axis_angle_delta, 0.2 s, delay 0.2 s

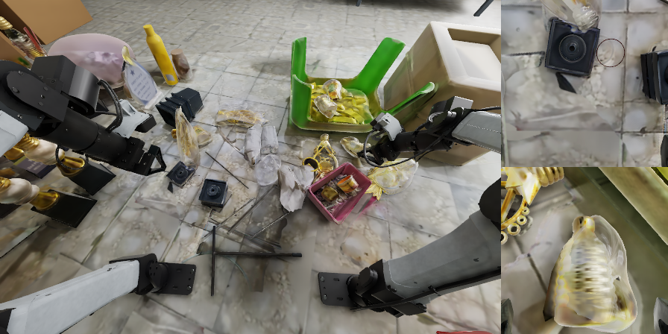R 425 -383 72, 48 36 -80, 72 -68 13, 89. L 255 291 198, 24 -7 -97, -26 -97 1, 97. Camera 53 4 541, 50 5 -87, 5 -100 -2

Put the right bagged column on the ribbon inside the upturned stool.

right position: 1.7 0.2 -2.1; rotation: -0.78 -0.39 -0.49 3.9; gripper: 9.0
left position: 0.0 0.0 0.0; rotation: -0.77 0.44 -0.45 0.1; gripper: 9.8
